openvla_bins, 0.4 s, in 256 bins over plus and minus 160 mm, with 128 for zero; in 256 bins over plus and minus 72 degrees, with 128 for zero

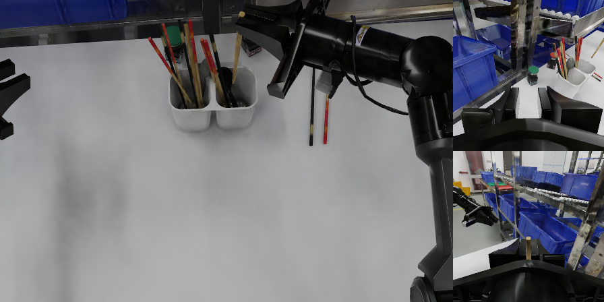R 30 -161 721, -88 -32 35, 42 -87 25, 6. L -304 -106 831, 63 -47 61, 74 60 -30, 21. Camera 1019, 0 -31 -95

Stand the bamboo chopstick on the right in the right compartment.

126 130 155 125 129 127 0 128 128 128 128 128 128 64
